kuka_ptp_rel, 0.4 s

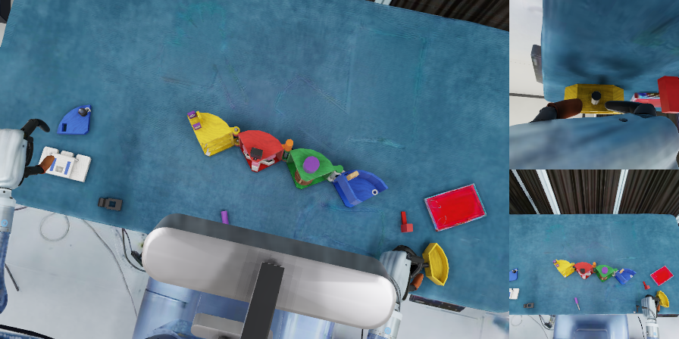R joints -12 -106 16 -80 -95 71 -106, 276 -372 35, 28 -77 -57, 93 36 -2, 27, tips 3 101 112, -8 124 134, -13 79 74, -29 85 66, -47 88 59. L joints -11 -58 4 -106 70 92 5, 332 440 226, 46 -38 -80, 88 23 40, 46, tips -1 96 121, 14 138 136, 23 76 92, 36 81 76, 55 87 71. Camera 216 -5 1103, 18 4 -98, 23 -97 0

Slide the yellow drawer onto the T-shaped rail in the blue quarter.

R: PTP_REL {A1 0.82, A2 -0.95, A3 0.08, A4 3.69, A5 -0.35, A6 0.28, A7 2.71}
R: GRIP(25.0)
L: GRIP(52.3)
